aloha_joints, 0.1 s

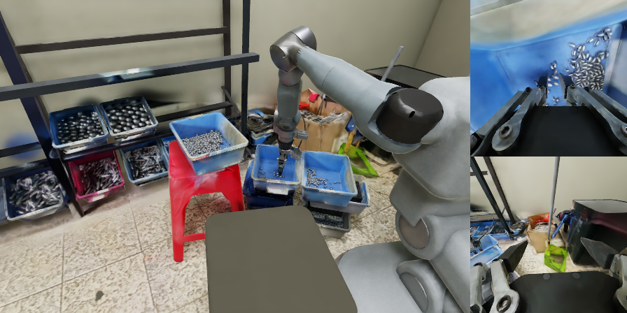R joints -100 61 70 135 41 -33 -24, 420 -320 523, 92 28 -28, 29 -96 0, 101. L joints 138 63 -50 -83 -35 0 33, 477 282 202, 0 1 -100, -88 47 0, 22. Camera -426 630 984, 80 -11 -59, -14 -99 0
[2.402, 1.099, -0.865, -1.444, -0.614, -0.003, 0.578, 0.21, -1.747, 1.057, 1.227, 2.351, 0.718, -0.583, -0.417, 1.00]

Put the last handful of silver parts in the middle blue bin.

[2.404, 1.098, -0.867, -1.440, -0.616, -0.008, 0.580, 0.22, -1.747, 1.057, 1.227, 2.351, 0.718, -0.583, -0.417, 1.00]
